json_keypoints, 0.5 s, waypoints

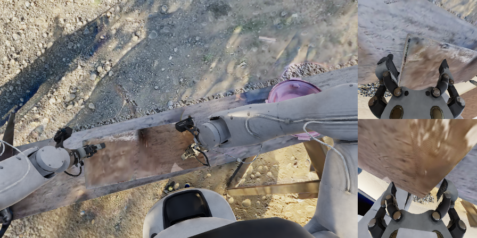R 308 -83 84, -9 30 -95, 28 -91 -32, 109. L 409 326 80, 21 -25 -95, 24 -92 30, 107. Camera 228 -2 904, 28 -7 -96, -24 -97 0
{"right": {"points": [319.3, -119.5, 197.4, 290.3, -24.9, 103.8, 325.9, -141.6, 63.2]}, "left": {"points": [383.9, 356.0, 193.7, 424.6, 267.2, 99.3, 393.6, 384.7, 61.2]}}

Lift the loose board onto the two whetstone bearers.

{"right": {"points": [329.4, -171.9, 203.7, 299.6, -76.8, 112.9, 336.9, -185.6, 69.8]}, "left": {"points": [387.3, 272.3, 199.0, 427.5, 180.2, 109.3, 398.3, 291.0, 66.1]}}
